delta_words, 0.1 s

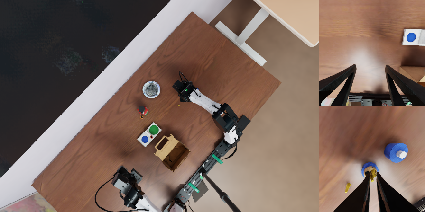R 181 1305 235, 16 98 10, 99 -17 4, 14. L -170 1162 -236, -19 97 16, 67 1 74, 61. Camera 1345, -1 99 13, 100 1 0

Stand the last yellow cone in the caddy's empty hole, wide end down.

R up 19 away 1 tipaway 1 tipleft 1 close 1 L right 0 close 1
